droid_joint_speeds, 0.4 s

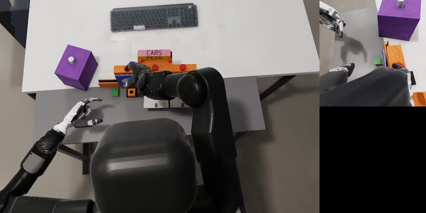R joints -116 -14 131 3 123 7 -33, 478 105 189, -3 71 -71, 99 -7 -11, 67, tips -22 76 170, -24 156 176, -27 102 120, -46 104 116, -64 103 111. L joints -13 58 -29 -19 -39 3 -2, 358 199 167, 8 -99 -14, 100 8 0, 70, tips -7 76 167, -7 159 176, 7 100 122, 26 105 118, 44 108 116. Camera 55 -34 1146, 31 1 -95, -2 -100 -2

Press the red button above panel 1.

[0.02, 0.01, 0.01, 0.00, -0.01, -0.02, -0.01, 0.23, 0.000, 0.000, 0.000, 0.000, 0.000, 0.000, 0.000, 0.000, 0.000, 0.000, 0.000, 0.000, 0.000, 0.000, 0.000, 0.00, 0.00, 0.00, 0.00, 0.00, 0.00, 0.00, 0.19, 0.000, 0.000, 0.000, 0.000, 0.000, 0.000, 0.000, 0.000, 0.000, 0.000, 0.000, 0.000, 0.000, 0.000, 0.000]
